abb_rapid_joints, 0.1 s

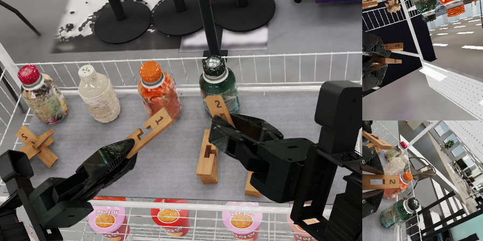R joints -14 -47 35 -104 -78 17 0, 548 -100 171, 70 66 -29, 45 -72 -53, 24. L joints -24 31 -54 -63 107 15 -58, 506 39 163, 48 -79 37, -41 17 90, 8. Camera 151 -202 733, 56 24 -79, 14 -97 -19
T_ROB_R: MoveAbsJ [-14.1,-47.5,34.8,-103.7,-78.5,16.9,0.4], vmax, fine, tool0;
T_ROB_R: g_MoveTo 24.2;
T_ROB_L: MoveAbsJ [-23.7,30.7,-53.7,-63.2,107.1,15.3,-57.9], vmax, fine, tool0;
T_ROB_L: g_MoveTo 7.8;

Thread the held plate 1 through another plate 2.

T_ROB_R: MoveAbsJ [-16.3,-45.0,34.7,-99.5,-80.3,16.7,9.4], vmax, fine, tool0;
T_ROB_R: g_MoveTo 0.0;
T_ROB_L: g_MoveTo 0.0;
